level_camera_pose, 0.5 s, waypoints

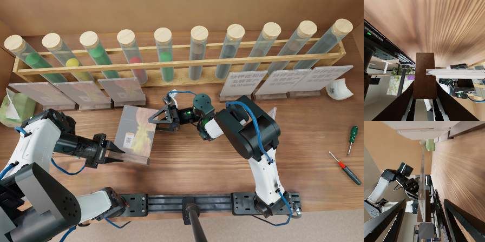R -98 677 209, -97 1 -22, 2 100 -2, 72. L -202 657 90, 70 70 -12, 16 1 99, 23. Camera 786, 0 95 31, 100 0 0
R476669302403501478502600498072 L449664273570570488516501599023

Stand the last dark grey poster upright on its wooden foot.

R470669302402501479501600498072 L449664273570570488516501599000
